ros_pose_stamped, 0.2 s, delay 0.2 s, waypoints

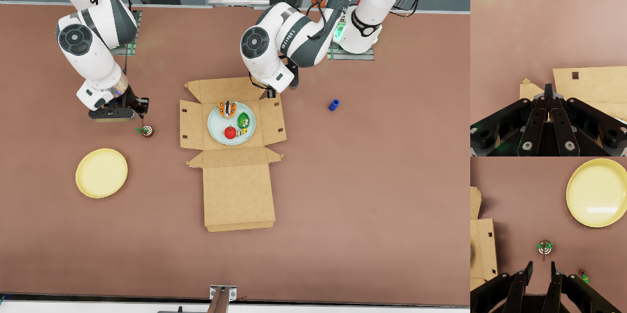R 431 -315 131, 0 0 -100, 6 -100 0, 36. L 295 157 113, -28 27 -92, 96 5 -28, 1. Camera 838 29 927, -32 -1 -95, -2 100 0
right_pose: {position: {x: 0.4315, y: -0.3155, z: 0.1309}, orientation: {x: 1.000, y: 0.028, z: 0.002, w: 0.001}}
right_gripper: {position: 0.0362}
left_pose: {position: {x: 0.2947, y: 0.1567, z: 0.1129}, orientation: {x: -0.689, y: -0.698, z: 0.004, w: 0.197}}
left_gripper: {position: 0.0005}

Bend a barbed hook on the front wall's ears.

right_pose: {position: {x: 0.4307, y: -0.3162, z: 0.1318}, orientation: {x: 1.000, y: 0.027, z: 0.002, w: 0.001}}
right_gripper: {position: 0.0355}
left_pose: {position: {x: 0.2527, y: 0.1894, z: 0.1034}, orientation: {x: -0.684, y: -0.702, z: 0.050, w: 0.195}}
left_gripper: {position: 0.0009}
